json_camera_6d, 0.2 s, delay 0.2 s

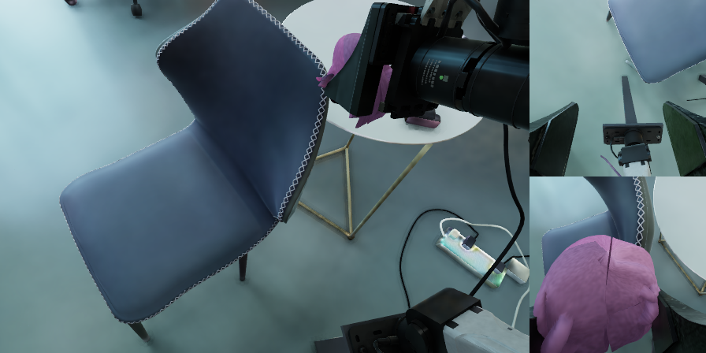R 111 -112 386, -48 -44 76, 87 -17 46, 63. L -398 -44 292, -15 4 99, 98 -13 15, 87. Camera 1162, 8 -49 -87
{"right": {"position": [0.111, -0.112, 0.386], "rotation": [0.076, -0.881, -0.466, 0.873, -0.167, 0.458], "gripper": 0.063}, "left": {"position": [-0.398, -0.044, 0.292], "rotation": [-0.132, -0.991, 0.025, 0.981, -0.126, 0.150], "gripper": 0.087}}

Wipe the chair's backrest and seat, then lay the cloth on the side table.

{"right": {"position": [0.174, -0.198, 0.386], "rotation": [-0.106, -0.893, -0.438, 0.867, -0.298, 0.399], "gripper": 0.058}, "left": {"position": [-0.398, -0.044, 0.292], "rotation": [-0.131, -0.991, 0.025, 0.981, -0.126, 0.150], "gripper": 0.087}}
